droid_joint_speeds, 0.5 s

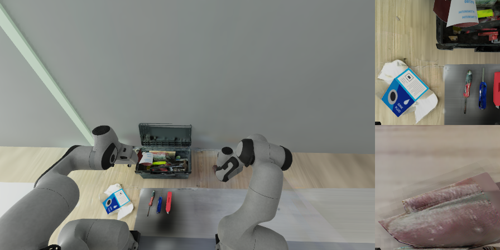R joints -17 46 10 -128 -42 170 -11, 480 -301 26, -1 1 -100, 100 -5 -1, 78. L joints 0 -38 1 -160 1 120 45, 322 306 400, -3 0 -100, 0 -100 0, 78. Camera -94 -54 1204, 66 1 -75, 2 -100 1

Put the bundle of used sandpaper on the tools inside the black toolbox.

[0.00, 0.00, 0.00, 0.00, 0.00, 0.00, 0.00, 0.19, 0.00, 0.00, 0.00, 0.00, 0.00, 0.00, 0.00, 0.01]
